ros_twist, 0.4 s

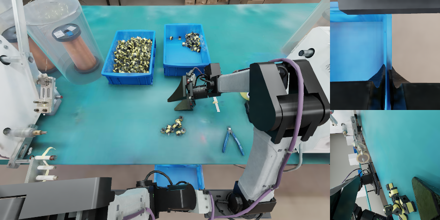R 366 -36 50, 6 94 -34, 7 -34 -94, 87. L 14 -61 -73, -4 -60 -80, -100 2 4, 4. Camera 51 -3 550, 49 1 -87, 0 -100 -1

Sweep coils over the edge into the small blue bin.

right_twist: {linear: {x: 0.000, y: 0.000, z: 0.000}, angular: {x: 0.00, y: 0.00, z: 0.00}}
right_gripper: {position: 0.087}
left_twist: {linear: {x: -0.002, y: -0.002, z: 0.000}, angular: {x: -0.01, y: 0.00, z: 0.00}}
left_gripper: {position: 0.000}
